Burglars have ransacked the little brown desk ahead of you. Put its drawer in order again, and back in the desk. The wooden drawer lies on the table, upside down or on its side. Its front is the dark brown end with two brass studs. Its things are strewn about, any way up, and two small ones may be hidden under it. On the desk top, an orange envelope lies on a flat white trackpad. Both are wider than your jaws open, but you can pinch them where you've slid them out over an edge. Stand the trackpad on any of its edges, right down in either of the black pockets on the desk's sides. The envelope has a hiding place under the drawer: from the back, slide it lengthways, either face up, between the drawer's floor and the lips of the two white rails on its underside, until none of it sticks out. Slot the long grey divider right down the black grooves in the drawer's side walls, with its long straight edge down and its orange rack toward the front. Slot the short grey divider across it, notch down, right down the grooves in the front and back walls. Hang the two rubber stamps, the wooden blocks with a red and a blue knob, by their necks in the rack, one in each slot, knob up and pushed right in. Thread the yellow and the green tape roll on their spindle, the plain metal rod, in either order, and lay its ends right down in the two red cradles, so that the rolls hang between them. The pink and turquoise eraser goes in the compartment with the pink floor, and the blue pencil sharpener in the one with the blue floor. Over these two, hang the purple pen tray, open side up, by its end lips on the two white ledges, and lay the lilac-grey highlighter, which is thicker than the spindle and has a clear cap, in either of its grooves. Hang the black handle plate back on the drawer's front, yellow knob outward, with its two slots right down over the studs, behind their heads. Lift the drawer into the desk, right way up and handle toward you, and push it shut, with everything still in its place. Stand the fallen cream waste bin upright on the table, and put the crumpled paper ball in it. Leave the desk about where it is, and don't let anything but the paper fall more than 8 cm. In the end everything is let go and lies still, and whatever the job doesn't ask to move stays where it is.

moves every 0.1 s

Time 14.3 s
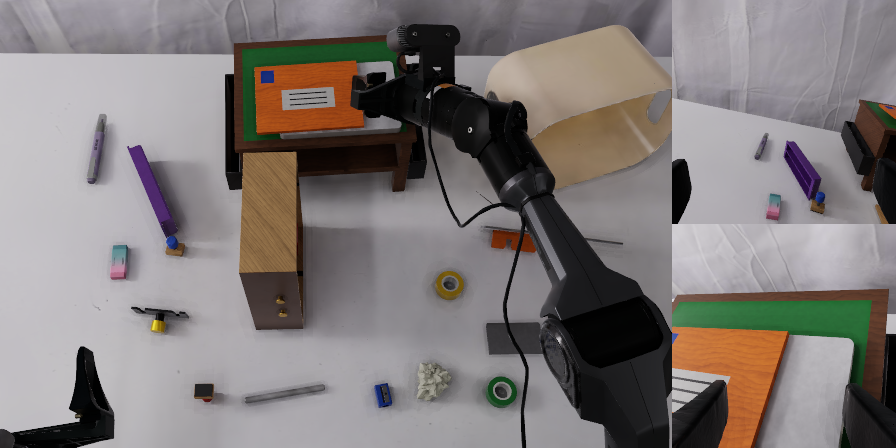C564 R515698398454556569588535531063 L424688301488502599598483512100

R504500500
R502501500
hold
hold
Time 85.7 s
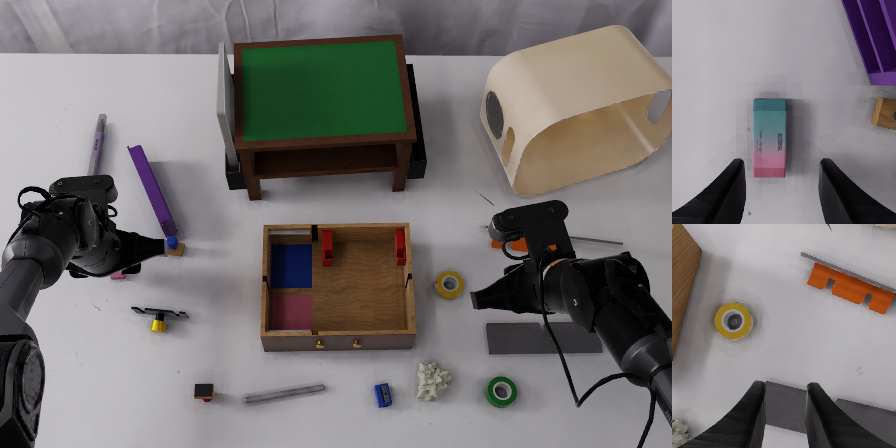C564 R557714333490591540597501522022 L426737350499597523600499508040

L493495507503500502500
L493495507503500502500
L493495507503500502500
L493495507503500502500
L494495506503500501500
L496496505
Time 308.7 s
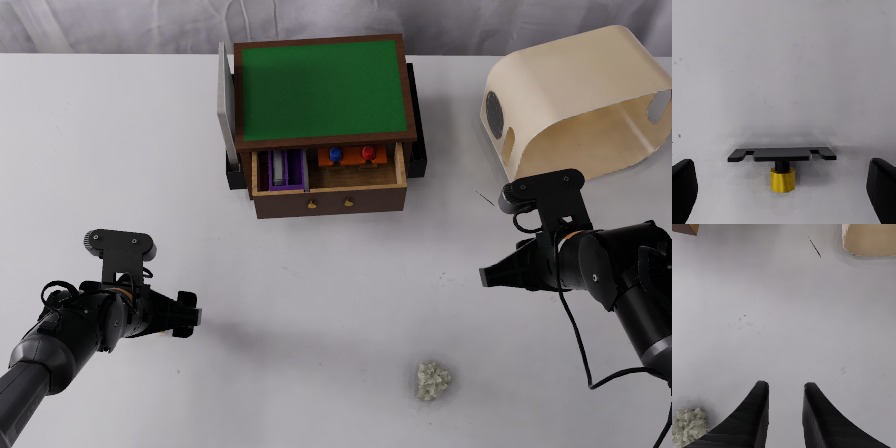C564 R557698334491591541597500523019 L441730332504591541599500489093

L499511492496499500500
L499511492496499500500
L499511492496500501500
L500508494497500500500
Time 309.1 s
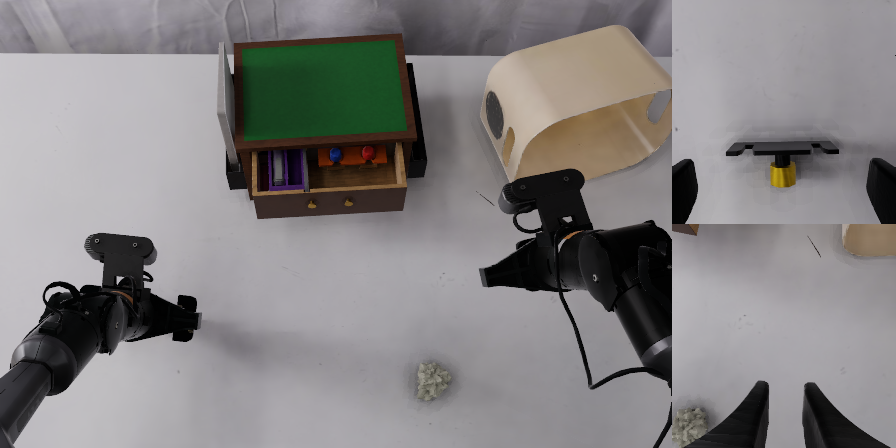C564 R557698334491591541597500523019 L441731331504592540599500489093

L500505496
L500502498
hold
hold
hold
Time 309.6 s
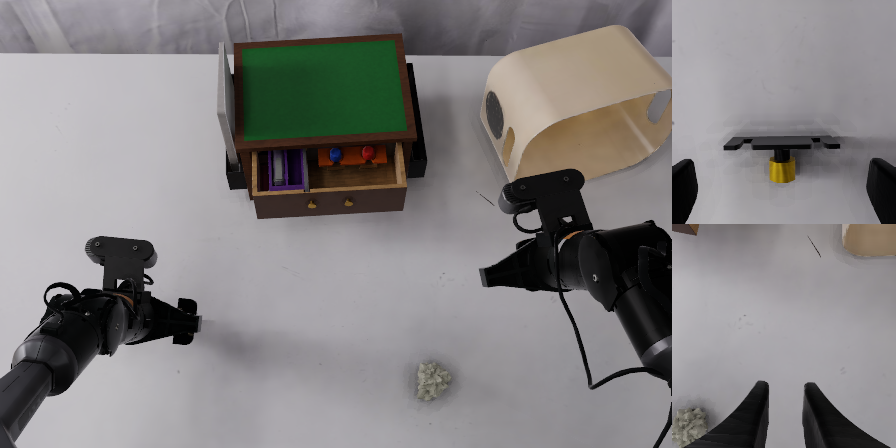C564 R557698334491591541597500523019 L441732330504592538599500489093

L501507503
L502514506
L502512505
L502511505
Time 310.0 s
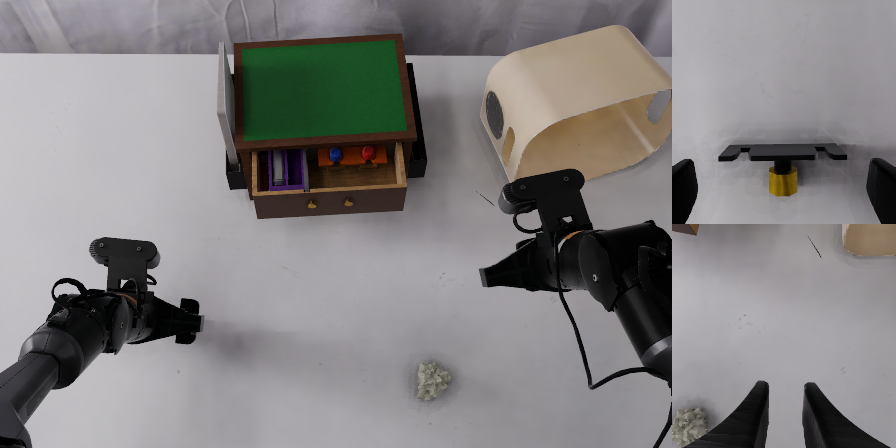C564 R557698334491591541597500523019 L441736331504592538599500489093

L501511506
L501511506
L502507504
L502505504
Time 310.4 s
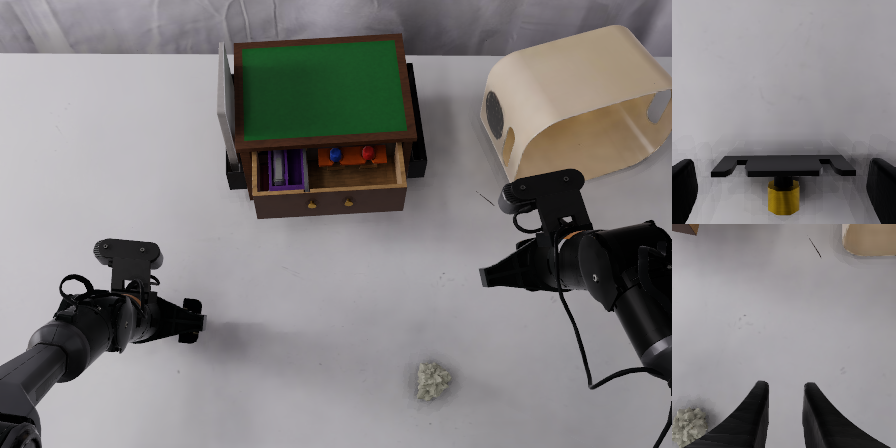C564 R557698334491591541597500523019 L441739332504593538599500490093

L501506504
L502507504
L502507505
L502506505
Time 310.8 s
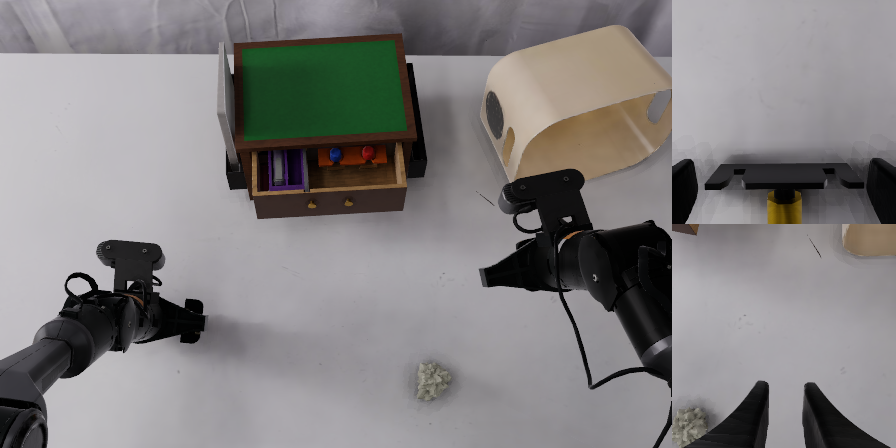C564 R557698334491591541597500523019 L441742333504593538599500490093

L502504504
L502501503
L502499503
L502498503
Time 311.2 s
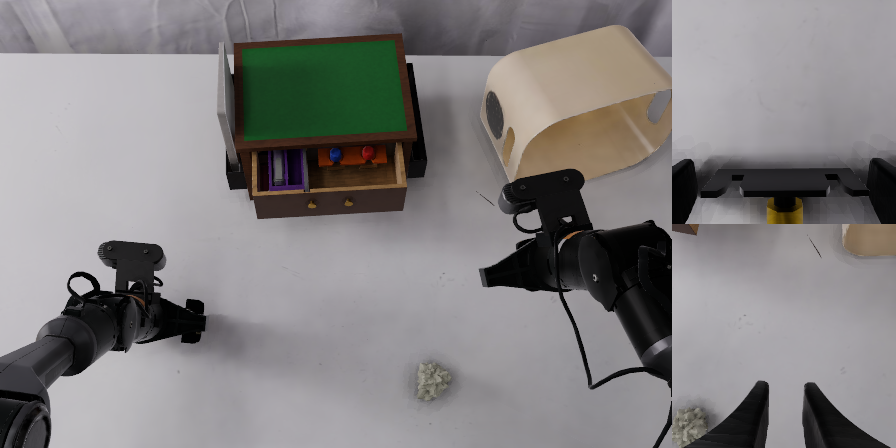C564 R557698334491591541597500523019 L441743334504593538599500490093

L502498502
L502498502
L502498502
L501498502
L501498502
L501498502500500500460
L500499502500500500460
L500499501500500500460
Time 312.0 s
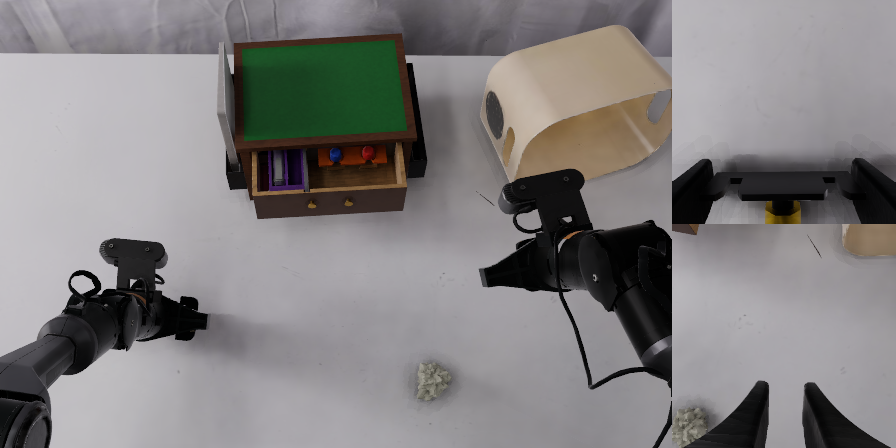C564 R557698334491591541597500523019 L441743334504592538599500489074

L500500499500500501460
L500500499500499500460
L499501499500500500460
hold
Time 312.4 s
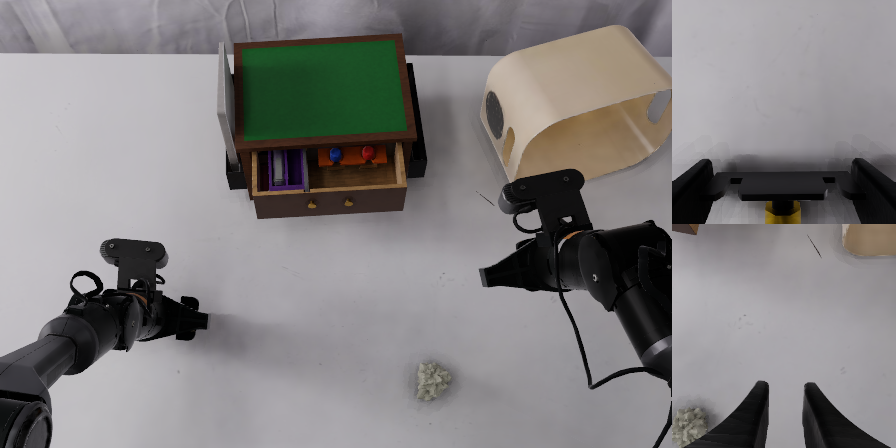C564 R557698334491591541597500523019 L442743334504592538599500489074

hold
hold
hold
R489499490500501503500 L499494499
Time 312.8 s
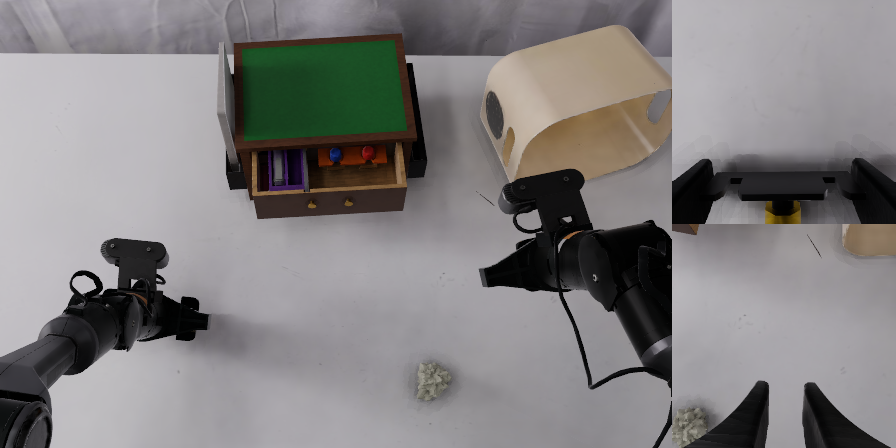C564 R557698333491591541597500523019 L442743334504592538599500489074

R478498480500502505500 L499488499499499500490
R470495472501503507500 L499483499
R476493480502502506500 L499485500
R475493480502504509500 L501483501501499500490
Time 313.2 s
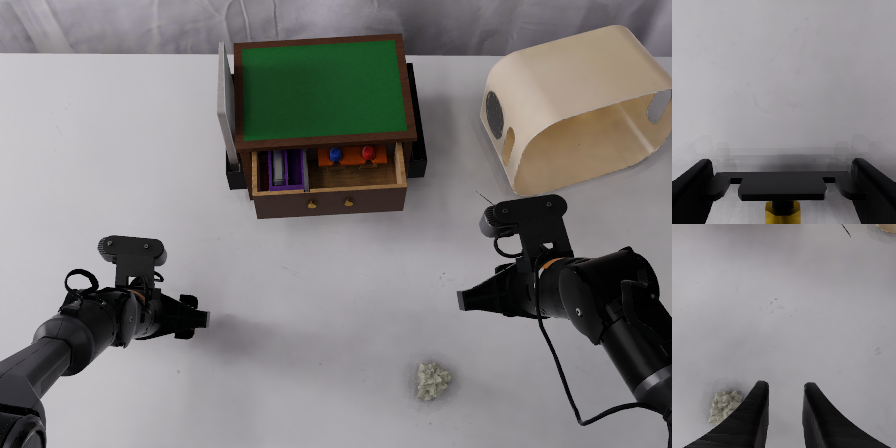C564 R550698326487591540598505520019 L442740334504593537599499490074

R471493478502505512500 L502481501
R469493478502506513500 L503480501502500500490
R467493478502508517506 L517479501507498495490
R466494478503509520506 L530479500512495491490
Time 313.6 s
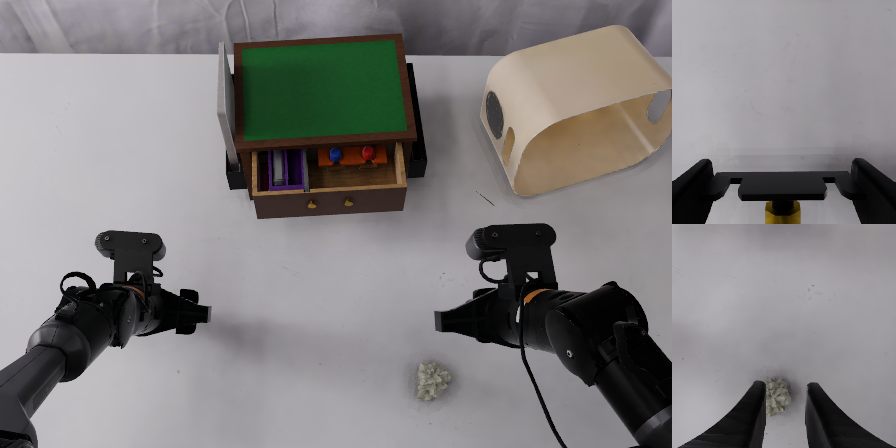C564 R541698318477588541597520512023 L445734334506591541600497492074

R475494485503507515500 L525484500511495492490
R476494487503507516500 L528485500511494489490
R474494486502508518500 L533484500512494486490
R479494489502506515500 L527486500510495488490
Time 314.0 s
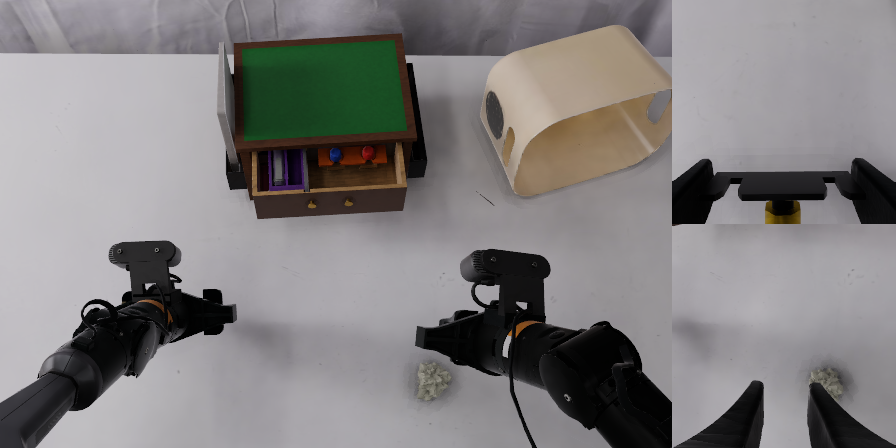C564 R533698312466583544593536503024 L455730333513585552599485499074

R479494490502507517500 L529485500510495486490
R477494489503508519500 L534483500511495483490
R475494488503509522500 L540481499511495479490
R475494489503510523500 L542480499510494476490
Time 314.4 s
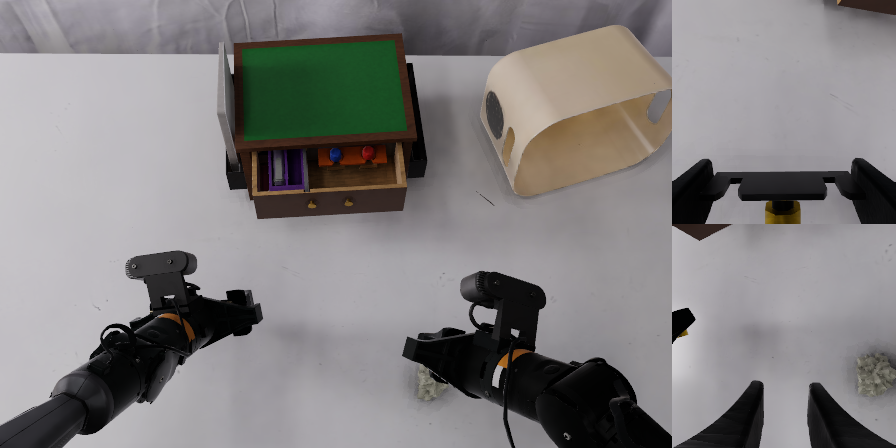C564 R526698308455576548584553494024 L466726332525575561595468501074

R477494492503510523505 L541480500507494475490
R479494494503511524505 L540480499506495474490
R481493496503511524500 L540480499504496474490
R482493497503510524500 L540481498503497474490
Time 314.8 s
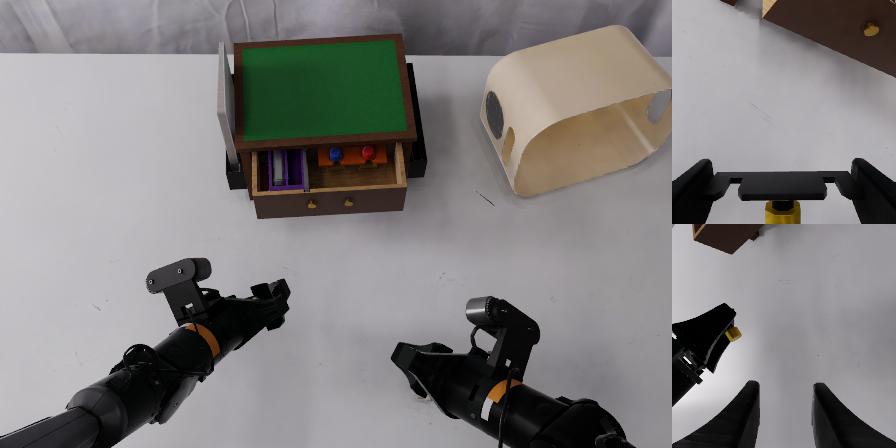C564 R520699305445563555568572484028 L479720332540562568581441506074

R484493499503510524500 L539483498501498475490
R486494500503510523500 L538484497500499475490
R488494502503510524500 L537485497498500475490
R490495504503511524500 L537484498498500475490
